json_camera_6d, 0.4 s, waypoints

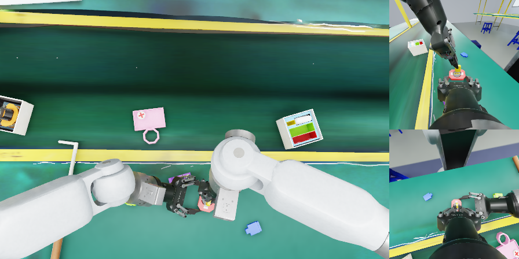R 40 196 788, -14 45 88, -97 -24 -3, 7. L 22 199 836, 71 27 66, -24 96 -14, 68. Camera 868, 6 -13 -99
{"right": {"position": [0.040, 0.196, 0.788], "rotation": [-0.200, 0.857, -0.475, -0.969, -0.243, -0.031], "gripper": 0.007}, "left": {"position": [0.022, 0.199, 0.836], "rotation": [0.667, 0.058, -0.742, -0.235, 0.962, -0.137], "gripper": 0.068}}

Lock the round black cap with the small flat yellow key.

{"right": {"position": [0.042, 0.196, 0.796], "rotation": [-0.200, 0.853, -0.482, -0.970, -0.240, -0.023], "gripper": 0.000}, "left": {"position": [0.023, 0.200, 0.836], "rotation": [0.670, 0.058, -0.740, -0.236, 0.962, -0.138], "gripper": 0.027}}
